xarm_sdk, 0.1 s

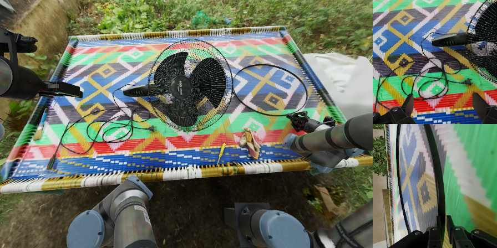R 531 -611 37, 82 27 -51, -49 -16 -86, 13. L 375 366 412, 48 0 -88, -1 -100 -1, 88. Camera 87 -5 754, 48 0 -88, 0 -100 0
right.set_servo_cartesian([531.1, -611.4, 36.8, -120.6, 0.2, -71.7])
right.set_gripper_position(125)
left.set_servo_cartesian([375.4, 365.8, 411.9, -179.2, -28.6, -1.2])
left.set_gripper_position(850)

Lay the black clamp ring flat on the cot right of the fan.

right.set_servo_cartesian([531.1, -611.3, 31.8, -121.1, 0.4, -71.7])
right.set_gripper_position(230)
